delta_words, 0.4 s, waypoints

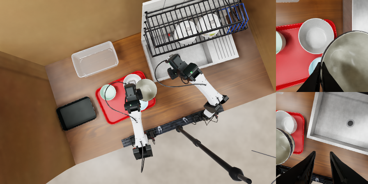R 208 1056 187, -16 97 19, 87 4 50, 32. L -26 1129 56, 5 93 36, 96 -14 22, 5. Camera 1306, -1 100 5, 100 1 0

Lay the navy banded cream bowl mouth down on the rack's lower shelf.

R left 11 up 3 near 8 tipnear 6 cw 5 tipleft 4 open 1 L right 70 up 32 away 79 tipaway 4 cw 4 tipright 1 close 5
